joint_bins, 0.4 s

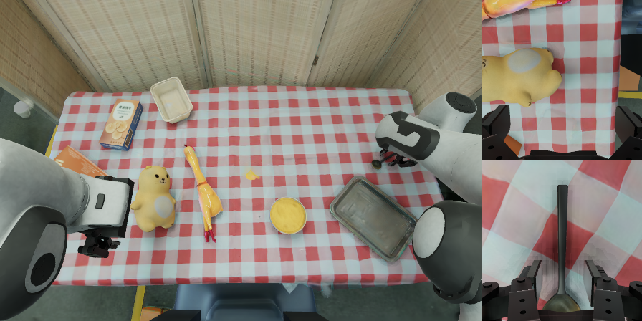R joints -18 41 -6 -101 7 141 -13, 608 -508 27, 0 0 -100, -85 -52 0, 35. L joints 0 -41 0 -153 1 112 45, 332 252 319, 1 0 -100, -100 0 -1, 85. Camera 246 -14 864, 38 2 -92, 2 -100 -2

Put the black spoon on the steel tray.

128 130 128 130 128 127 130 1 128 128 128 128 128 128 128 255
